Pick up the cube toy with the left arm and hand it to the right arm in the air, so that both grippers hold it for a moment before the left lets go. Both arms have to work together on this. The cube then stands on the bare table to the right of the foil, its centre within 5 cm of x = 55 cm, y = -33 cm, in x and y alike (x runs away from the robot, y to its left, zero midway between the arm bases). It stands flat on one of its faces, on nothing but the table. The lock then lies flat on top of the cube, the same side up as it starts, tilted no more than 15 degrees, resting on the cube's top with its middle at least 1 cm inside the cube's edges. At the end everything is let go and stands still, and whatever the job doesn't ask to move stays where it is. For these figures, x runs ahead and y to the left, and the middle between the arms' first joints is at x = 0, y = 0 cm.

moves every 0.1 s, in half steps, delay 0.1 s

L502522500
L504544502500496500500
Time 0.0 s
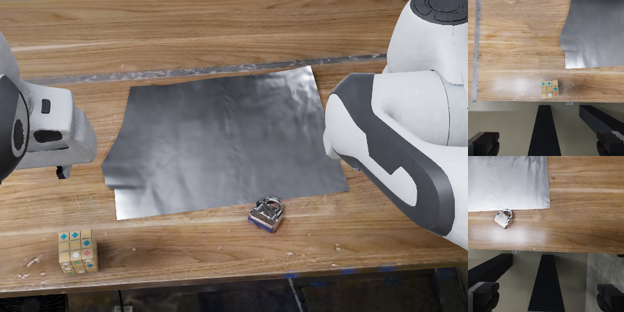C556 R560703380500600497599500510078e570614268 L436699372502600501599498510078e444614257

L508574503
L512598503498494502500
L512594503498494502500
L514598503496494502500
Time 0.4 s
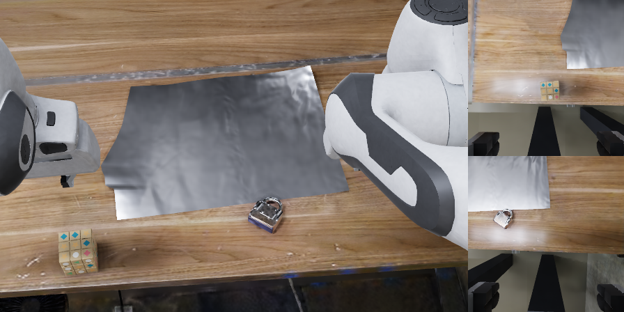C556 R560703380500600497599500510078e570614268 L436709372501600502599499511078e444612261

L514600505498494500500
L516602506498494500500
L516608506498494500500
L518612504496492500500
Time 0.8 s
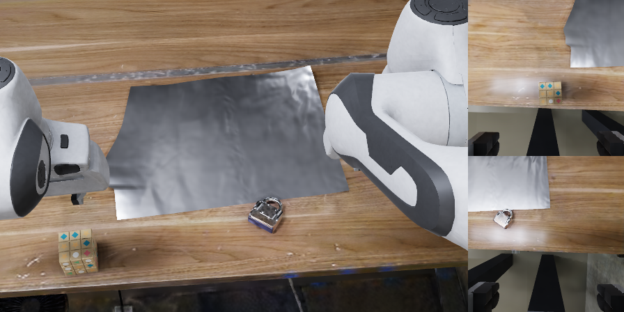C556 R560703380500600497599500510078e570614268 L437721373500600502599500512078e444610271

L518612504496492500500
L518610504496492500500
L516602504498494500500
L514592503498494498500
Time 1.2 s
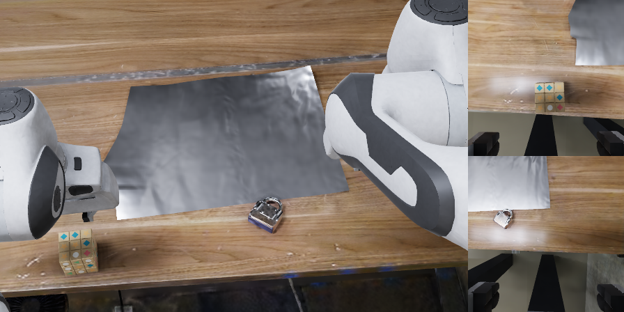C556 R560703380500600497599500510078e570614268 L438735373500600501599500515078e443608284

L512578503498494498500
L510556503
L508546501
L508540503
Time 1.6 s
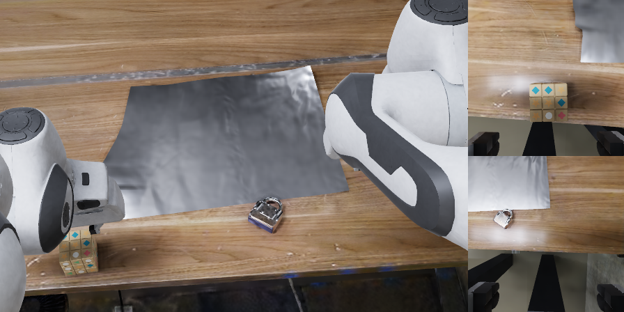C556 R560703380500600497599500510078e570614268 L439744373500600500599500515078e442608295

L508536503
L508536503
L508534503
L508534503
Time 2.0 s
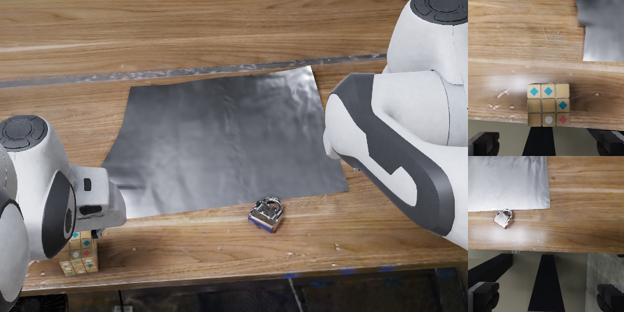C556 R560703380500600497599500510078e570614268 L439747373500600501599500516078e442608300

L508534503
L508530503
L508524503
L508518505
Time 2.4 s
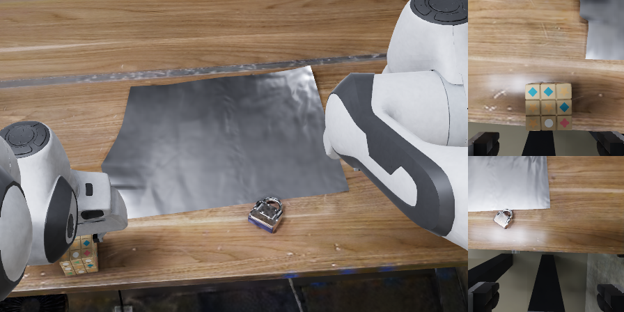C556 R560703380500600497599500510078e570614268 L439750373500600500599500516078e442609304

L508514505
L508512505
L508510505
L506508503
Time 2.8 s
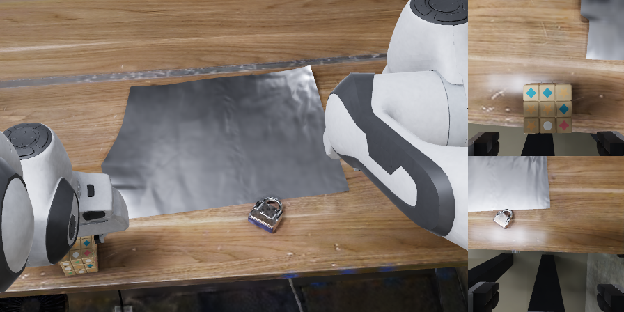C556 R560703380500600497599500510078e570614268 L439751373500600500599500517078e442609306

L504504502
hold
hold
hold
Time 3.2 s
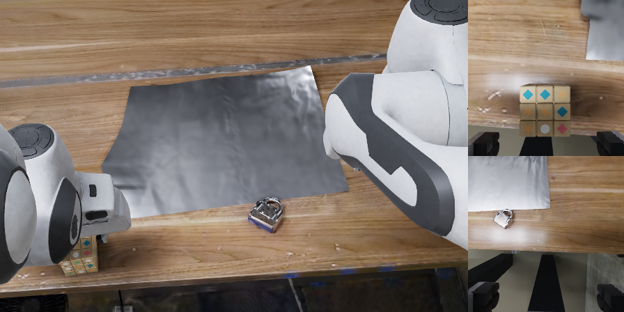C556 R560703380500600497599500510078e570614268 L440752374500600500598500517078e442610307

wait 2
L498520502
L495540508
L495544506
L493552507
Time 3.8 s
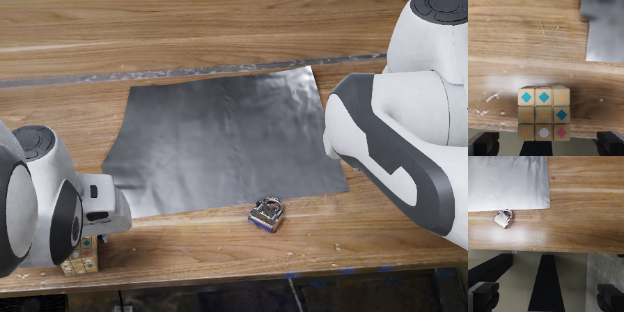C556 R560703380500600497599500510078e570614268 L440755374501600501599499517078e442610311

L493552509
L491548511
L491544511
L489532509
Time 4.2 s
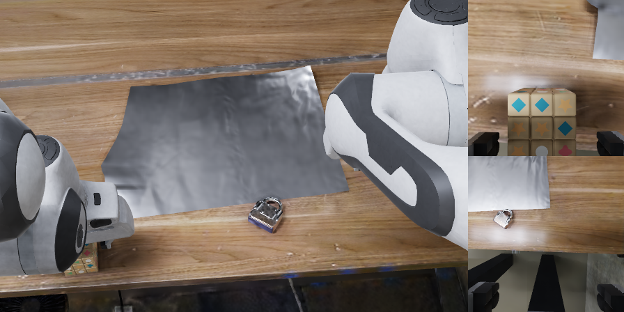C556 R560703380500600497599500510078e570614268 L440761375501600501598499518078e441613319

L489526509
L489522507
L489522507
L489524507
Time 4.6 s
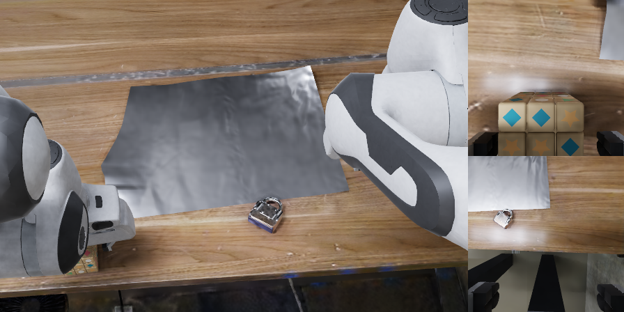C556 R560703380500600497599500510078e570614268 L440764376501600500598499518078e441615324

L489524507
L489520505
L490514503
L492508503
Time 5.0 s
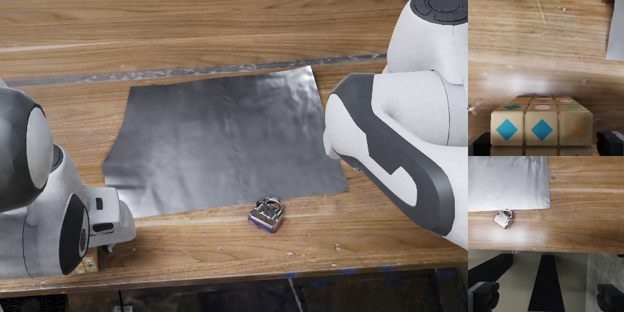C556 R560703380500600497599500510078e570614268 L440767376501600500598499518078e440617327

L492504503
L492502503
L492502501
L496502500
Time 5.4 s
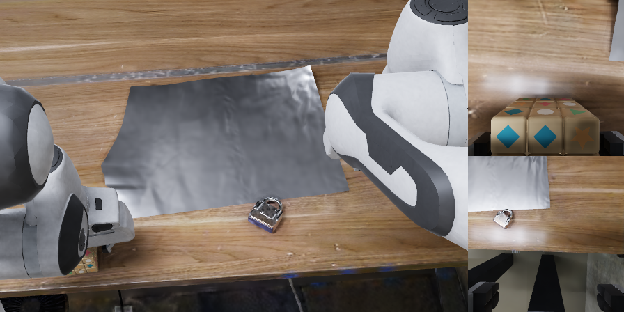C556 R560703380500600497599500510078e570614268 L439767377501600500598499517078e440617328

hold
hold
hold
hold
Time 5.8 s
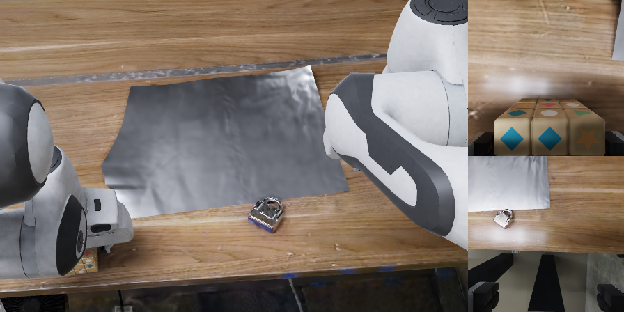C556 R560703380500600497599500510078e570614268 L439767377500600500599500517078e440618328

hold
hold
L498500500500500500460
L498500500500500500460
L498500500500500500460
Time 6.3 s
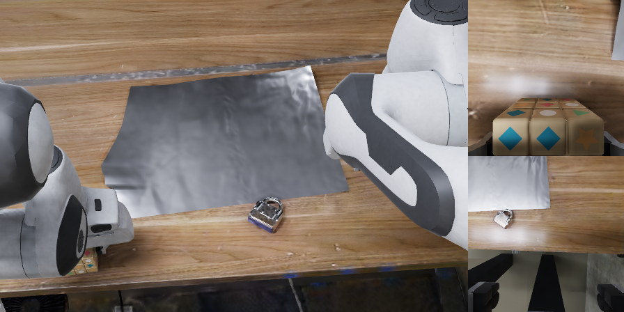C556 R560703380500600497599500510078e570614268 L439767377500600500599500517056e440618328

L500500500500500500460
L500500500500500500460
L500500500500500500460
R487506509499500510500 L500478500
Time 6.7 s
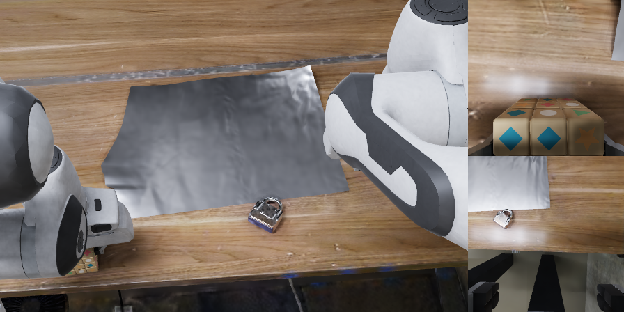C556 R560703380500600497599501510078e570614268 L439767377500600500599500517056e440617327

R474512517498500522500 L500458500
R461518526497500532500 L502438500491492491490
R456524534496500536500 L502420496482482480490
R454528537494500538500 L506408499477476471490
R453528541494500538500 L506404501477476465490
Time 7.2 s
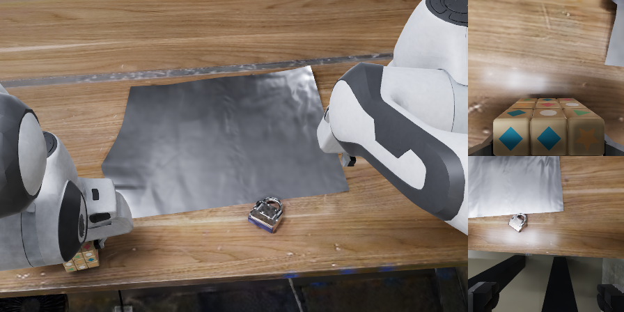C556 R554705383484599497598516509078e572613272 L439761377507600494596495526056e440614322

R453526543494498538500 L512404501476476463490
R455526546494498536500 L520408502476476461490
R455526546494498536500 L527414507476476459490
R455526546494498536500 L533418511476476459490
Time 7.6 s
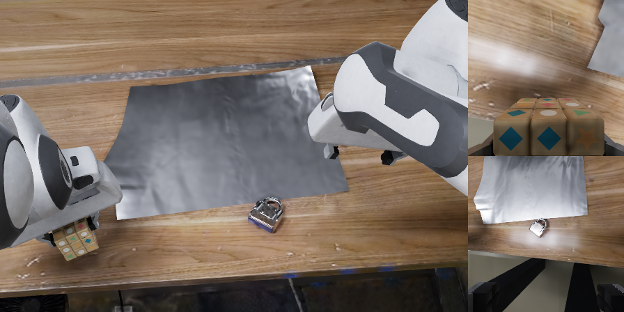C556 R548707387466594496593535509078e575610280 L441750378524596483590485542056e440611313

R455528546494500536500 L538424518476474457490
R455528548496500536500 L542426522476474457490
R457528548496500536500 L547432527476470459490
R457528548497498534500 L553438532474470459490
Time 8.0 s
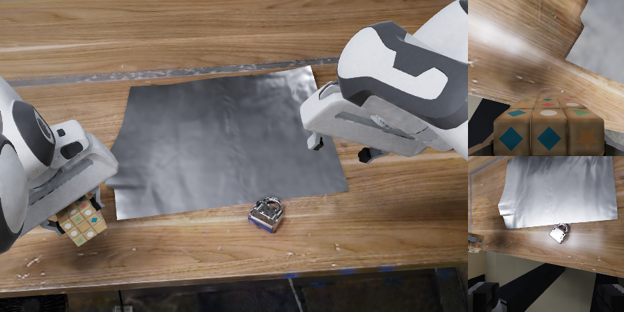C556 R541710391448585494585552507078e576609289 L445741381543587477580476555056e439611312

R457530548497498534500 L559446536474470457490
R457530546497498534500 L560454540472470457490
R455528546494498536500 L562462543472470455490
R455528544494498536500 L562466547472470455490
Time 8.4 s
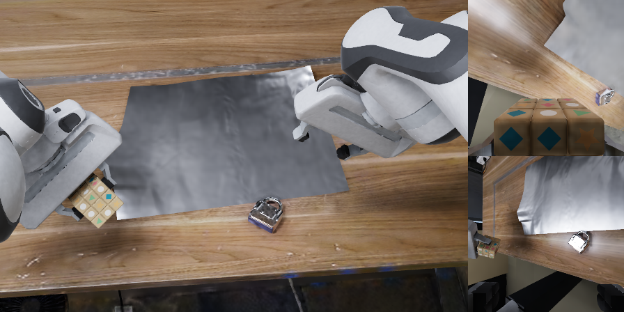C556 R535713395434575494575566506078e574608300 L453735386560575474565472570056e438612315

R457528546494498536500 L563470549472470455490
R457528546494498536500 L563472551472470455490
R457528546496496536500 L563472553475470453490
R457530548496496536500 L565472553475470453490
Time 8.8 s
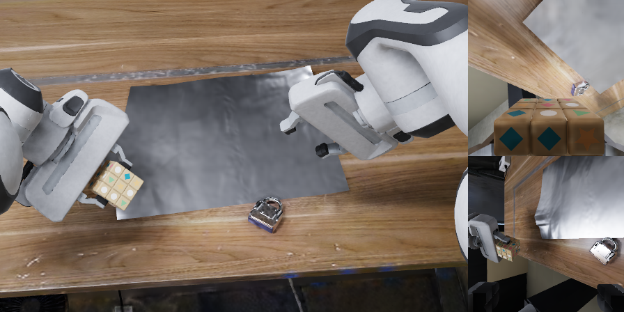C556 R528715400421561493561579505078e571608310 L461733392576560476548472583056e435615322

R457530548496498536500 L565472553475470453490
R457532548497498534500 L565470555475470453490
R457532548497498534500 L567468555477470453490
R457532548498498536500 L566466557477470453490
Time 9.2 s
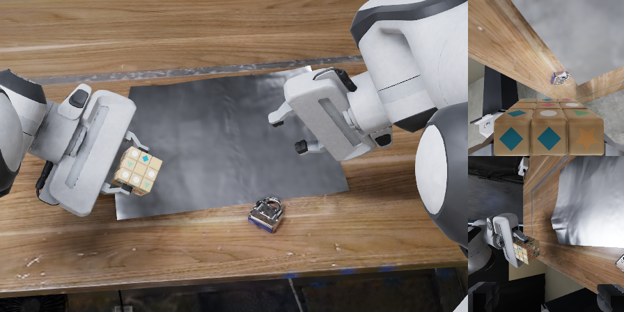C556 R522718404412546492546589503078e566611322 L469733398589543482529478593056e433619330

R457532548498498536500 L566464557477470453490
R461534548498498536500 L564462557477470453490
R463534548498500536500 L562462557479468452490
R463534548498500536500 L561462557479468452490
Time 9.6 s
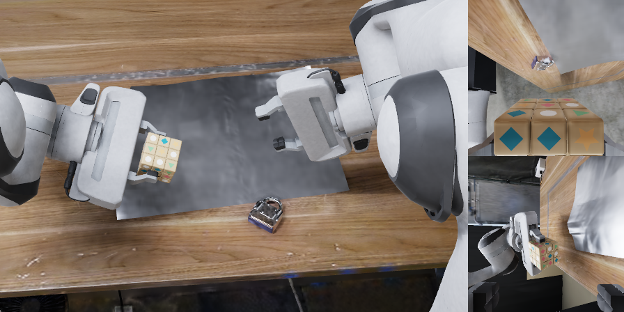C556 R515720408405530491530595502078e561615333 L478732404597525493511488599056e432623336

R474528538497500526500 L544464545486478462490
R474526536497498526500 L540462542488480465490
R476522534500498524500 L536460542489480467490
R476518534499500526500 L536456542491478467490
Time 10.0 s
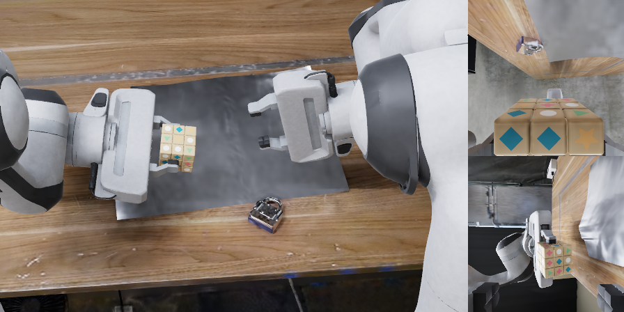C556 R511723412402518491518598500078e557620342 L484732409599512502498498600056e431626340

R483518528500500518500 L527460535495484471490
R485518525500500518500 L523460531500490478490
R486516523500500516500 L519462530504494482490
R486512523500500516500 L521460530506494484490
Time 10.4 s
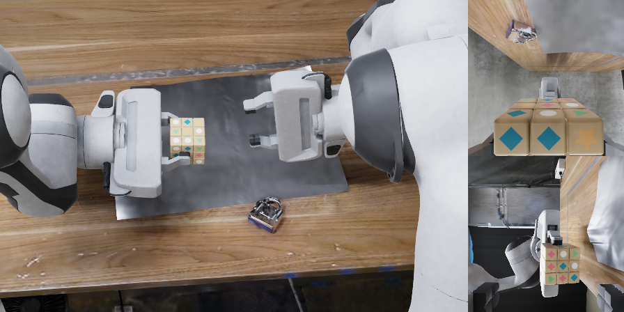C556 R509724414401510491510599500078e556623347 L487731411600507507493502600056e431628342

R486514523500500516500 L523460531506496484490
R488514523500500516500 L523462529505496486490
R488514523500500516500 L523464529507496487490
R490514521501500514500 L521466526507496489490
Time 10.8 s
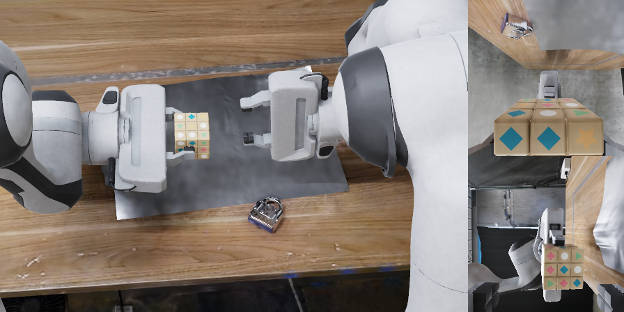C556 R507725415401504491505600500078e555626350 L489730413600505507493502600056e431628343

R494512517501500510500 L520466524507496489490
R496510516501500508500 L516468520505496488490
R499506514501500506500 L514468518505496490490
R499504512 L512468517505496490490
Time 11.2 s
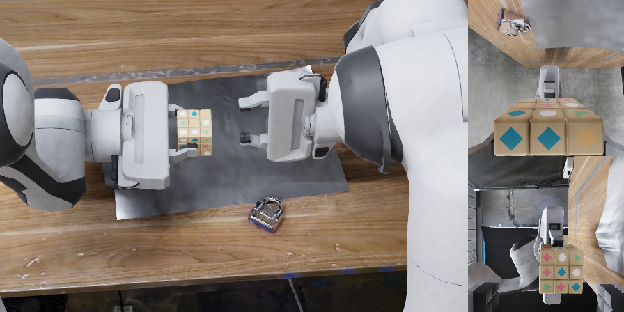C556 R506726416400502491503600499078e555627352 L490730414600504507493502600056e431629343

R499504512 L512468517507496491490
R499506510 L512468517507496491490
R499506506 L511472513507496491490
R500506504 L505478507505498492490
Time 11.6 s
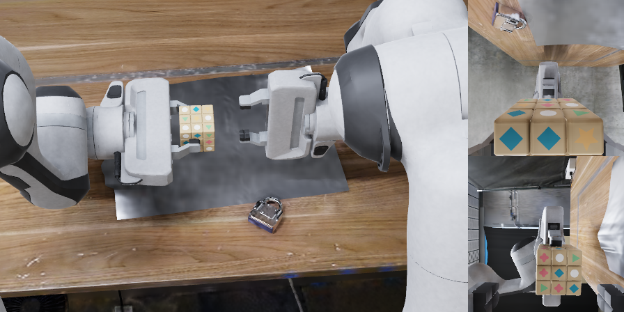C556 R506726417400500491500600500078e555628353 L492728416600502508492502600056e431629343

L500486500505498494490
L494492497
L494496495
R500496498 L494498495
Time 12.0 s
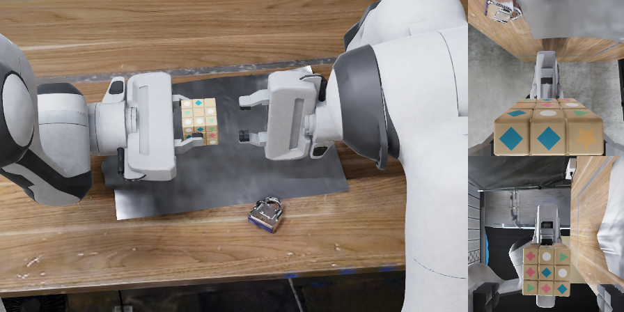C556 R506727418400500491500600500078e555629354 L492726417600500509491500600056e431629343

R500496498 L499500494
R500496498 L501502492
R500496498 L503502492
R500496498 L501500494
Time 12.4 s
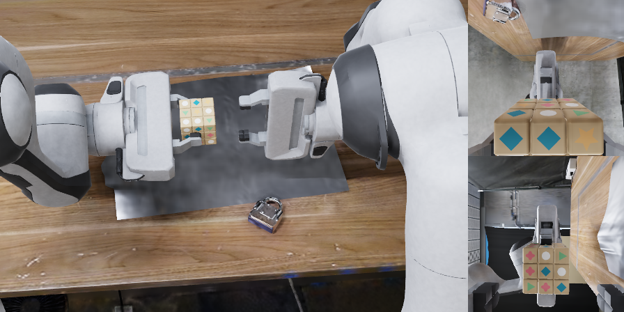C556 R506727418400500491500600500078e555629354 L492726417600499509491500600056e431629343

R500496498
R500496498
R500496498
R500496498
R476498496
R454498493
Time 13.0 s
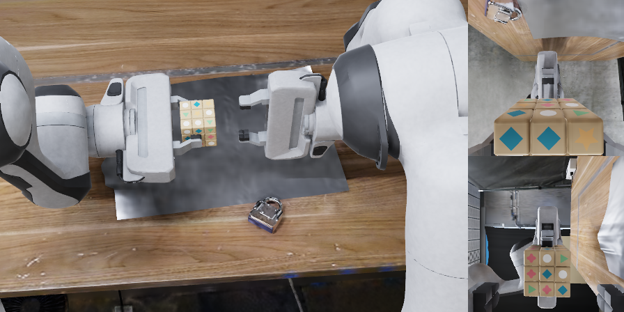C556 R506726418400500491500600500078e554629354 L492726416600499509491500600056e431629343

R454500493
R448504493
R452508493
R456508495499502494500
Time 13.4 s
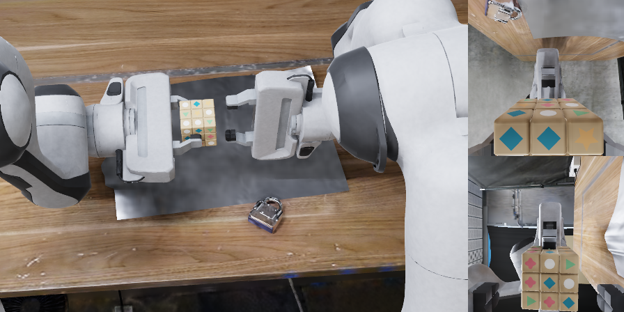C556 R499726417401498490498600500078e553629354 L492726416600499509491500600056e431628342

R460506496499502494500
R472506497499502494500
R476506498499502494500
R478506498499502494500
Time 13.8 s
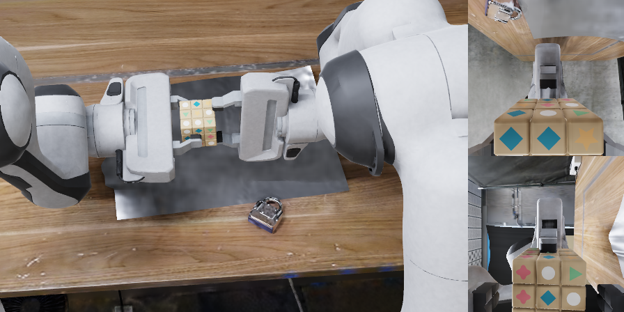C556 R494726416401498490498600500078e551629353 L492726416600499509491500600056e431628342

R478506498499502494500
R476506498
R474506497
R478506498
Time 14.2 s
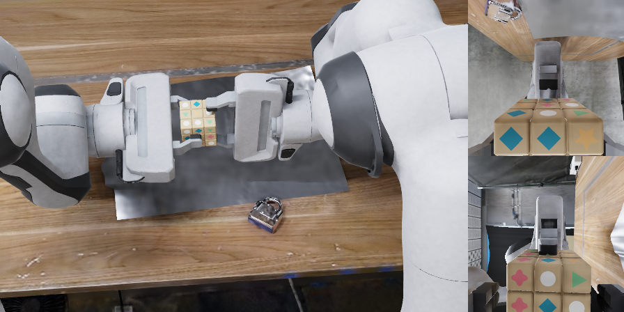C556 R492726416400498490498600500078e551629353 L492726416600499509491500600056e431628342

R484506500
R490506501
R494506501
R494504501
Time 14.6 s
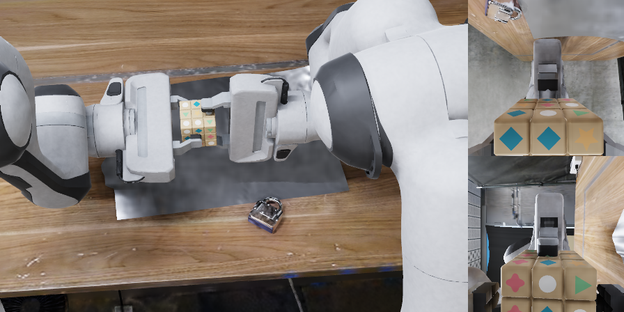C556 R491726416400498490498600500078e550629353 L492726416600499509491500600056e431628342

R494504501
R494504499
R496502500
hold
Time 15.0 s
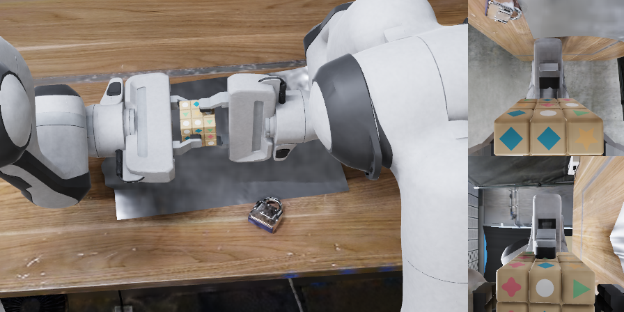C556 R490727416400500491500600500078e550629352 L492726416600499509491500600056e431628342

hold
hold
hold
R504500498500500500460
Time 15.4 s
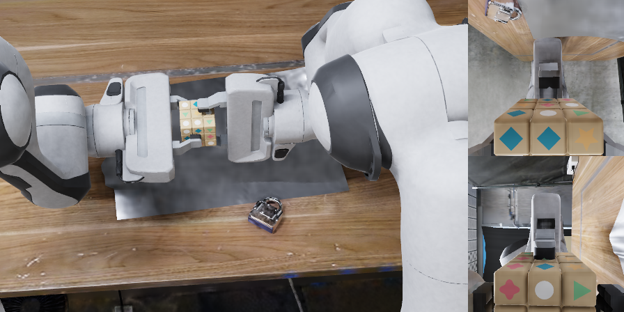C556 R490727416400501491501600500078e550629352 L492726416600499509491500600056e431628342

R502500498500500500460
R502500498500500502460
R502502498500500500460
R502502498500500500460
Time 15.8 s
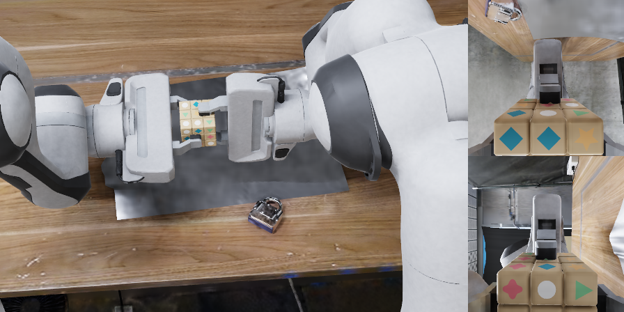C556 R490726416400500491500600500056e550629352 L492726416600500509491500600056e431628342

R502502498500500500460
hold
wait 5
L500500502500500500523
L500500502500500500523
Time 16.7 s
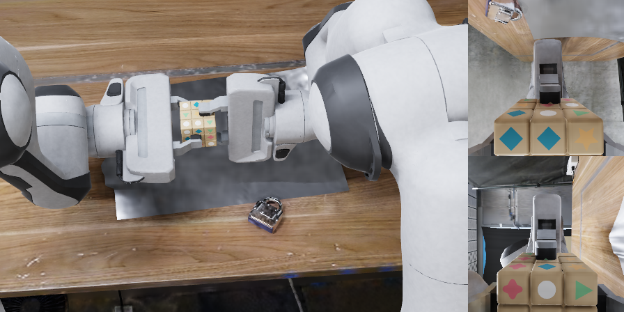C556 R490727416400501491501600500056e550628352 L492726416600500509491500600056e431628342

L500500502500500500522
hold
R494496501
R494494501
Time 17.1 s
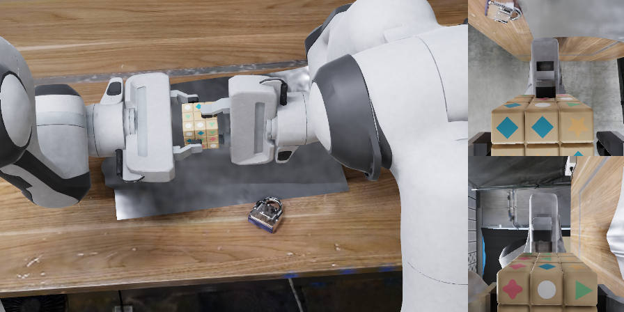C556 R491727416400501492501600499056e550628352 L492726416600500509491500600077e431628342

R494494503
R496494504
R496496504
R521496506 L482502498
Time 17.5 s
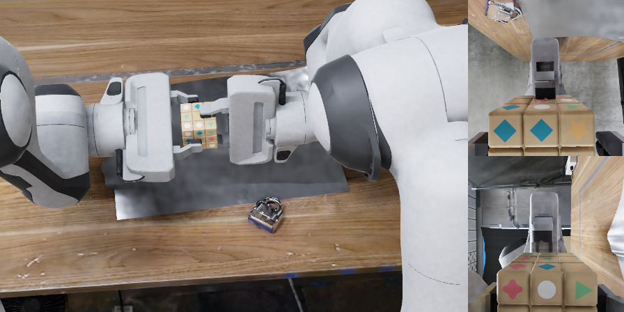C556 R490727416400501491501600499056e550628352 L492726416600500509491500600077e431628342

R546498507 L464502496
R572500507501500490490 L448500495
R594504508502498480490 L439498490
R604504509503498466490 L433496485499506510500
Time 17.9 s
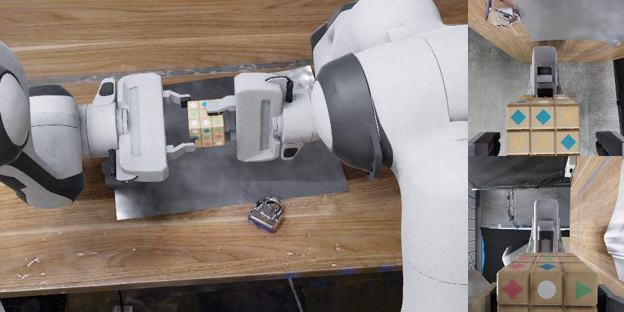C556 R497727417400504491504600501056e551628351 L486727417599500511489500599077e430628342

R604504509503500456490 L434494481498506520500
R598504506501500450490 L436490479497506532500
R594502504499500448490 L440486478496504542500
R592506503499500448490 L442484474495504550500
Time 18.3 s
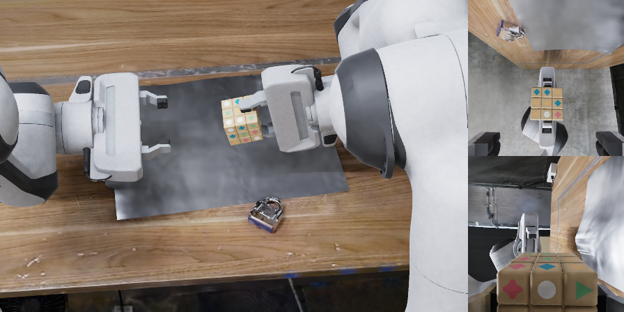C556 R511729421404526492526596504056e555624348 L476727417599511510490500599077e429625338

R592510503500502446490 L443482468495504552500
R592514503500502446490 L446480462496504554500
R590516503500502446490 L448482460496502554500
R590518505500502446490 L450480457494502554500
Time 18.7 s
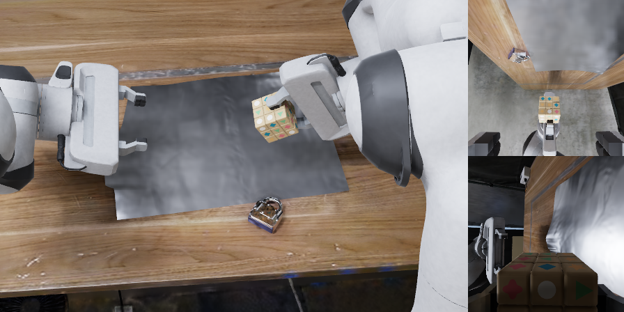C556 R525730423414551493550586506056e558620343 L467724415594534509490500600077e432619329

R590520507500502446490 L452478457494502554500
R592520509500502446490 L452476455494502554500
R591520511502502446490 L452474455496502554500
R591520513502502446490 L455472453496502554500
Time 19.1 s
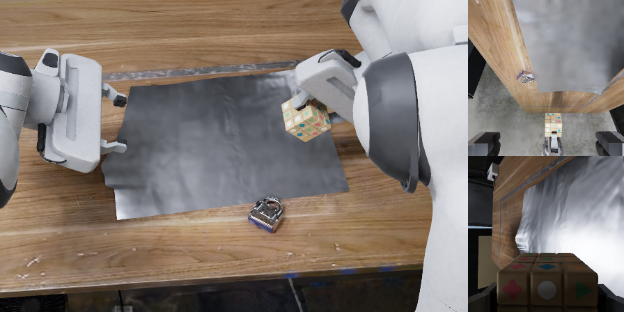C556 R539733426430572494571570508056e558618340 L460721411582556507491500600077e436613319

R591520513502504446490 L455470453496502554500
R591520515502504446490 L455470453496500554500
R591522515502504446490 L455470453496500554500
R589526515502504446490 L454472455496500554500
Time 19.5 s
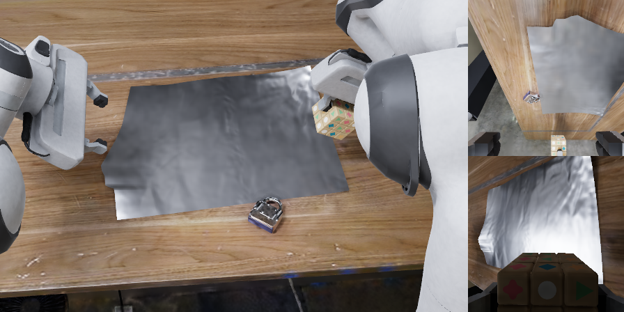C556 R552736429452588496587548509056e558618339 L453716407566575506491501600077e440610308

R589534517502504446490 L454472455496502554500
R585548515502504446490 L454472457497502552500
R581562514502502444490 L456472457499502552500
R573578514502502444490 L456472459499500552500
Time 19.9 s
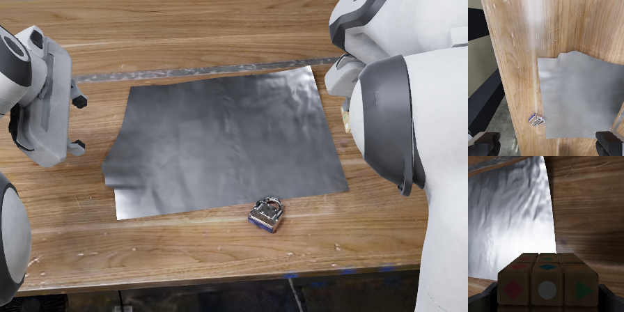C556 R564739432475597499596525510056e556619340 L446711403546589503491501600077e443608298

R563586513502502444490 L456474459499500552500
R545570509500502458490 L465482466500500540500
R534568505501502472490 L467484470500500536500
R528562505500504482490 L467490472498500534500
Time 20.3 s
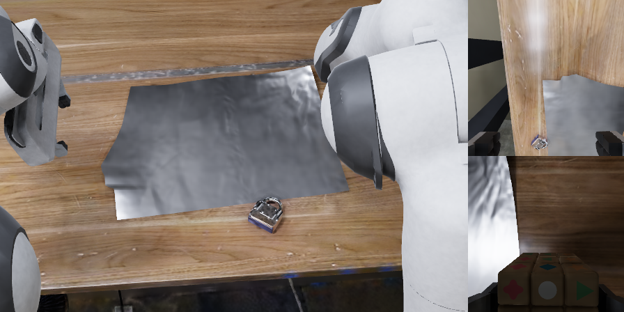C556 R570749433495600500599505511056e551623345 L441706399528596502491501600077e446608291

R528556505501504488490 L466492474498502534500
R521550506501504492490 L470494477499502528500
R515546508 L474492479499502526500
R513542507 L474494479500502524500
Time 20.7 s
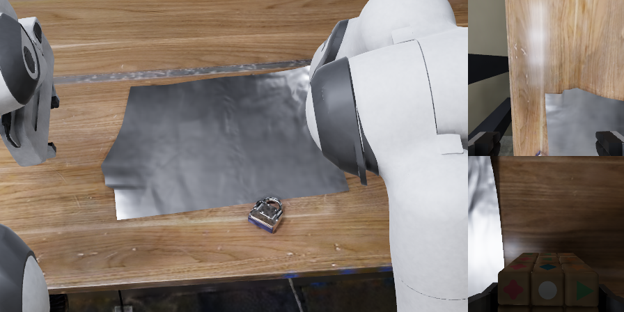C556 R572755432500600499599500510056e549626349 L438704397516599501491501600077e448608287

R511540509 L476494479500502524500
R511538511 L478494480500502522500
R511536511 L478494480500502522500
R511536511 L478494480498502522500
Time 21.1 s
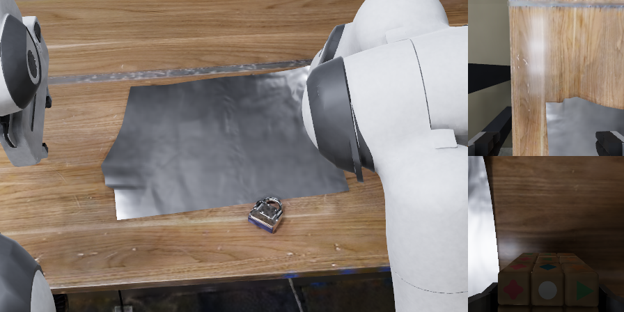C556 R572758432500600499600500509056e548628351 L436703396508600501491500600077e449608285

R511534509 L480496482498502518500
R511528509 L484500484499502514500
R511524509 L488502485499502512500
R511518509 L489504487497502510500
